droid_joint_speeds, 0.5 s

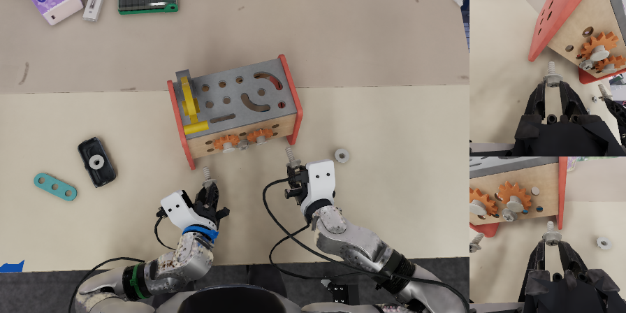R joints -7 -76 21 -43 89 17 -39, 277 -141 89, 80 24 -55, 20 -97 -14, 21. L joints -19 32 -62 -42 -66 -19 80, 243 37 70, 83 -13 -54, 27 -76 59, 21. Camera 103 -6 847, 26 -1 -97, -2 -100 1

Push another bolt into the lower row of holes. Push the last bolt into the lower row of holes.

[-0.31, 0.17, 0.11, 0.05, 0.12, 0.15, -0.17, 1.00, -0.10, -0.13, 0.13, -0.01, -0.14, 0.02, 0.07, 1.00]
